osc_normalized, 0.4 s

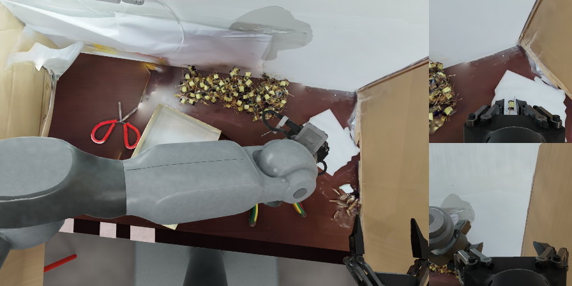R 233 -294 241, 98 -8 -18, -8 -100 -1, 89. L 411 -269 20, 38 -48 -79, -61 -77 17, 22. Camera 300 -12 717, 12 -2 -99, -1 -100 2

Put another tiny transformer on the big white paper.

[0.000, 0.000, 0.000, 0.000, 0.000, 0.000, -1.00, -0.236, 0.209, 0.183, 0.135, -0.011, -0.363, 0.48]
